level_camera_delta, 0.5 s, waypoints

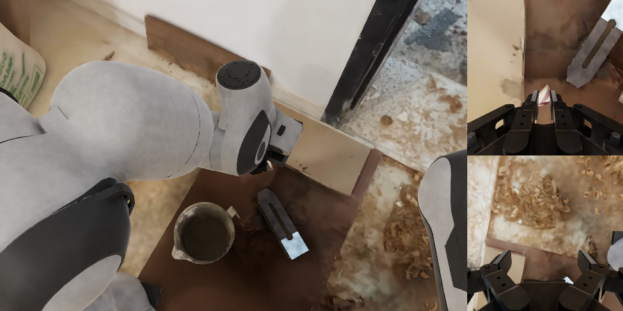R 369 687 154, 0 100 -1, -24 -1 -97, 85. L 73 862 309, 20 98 -9, -48 1 -88, 14. Camera 946, 0 94 35, 100 0 0

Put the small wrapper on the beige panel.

R499500500501500500501 L642517520499501502486
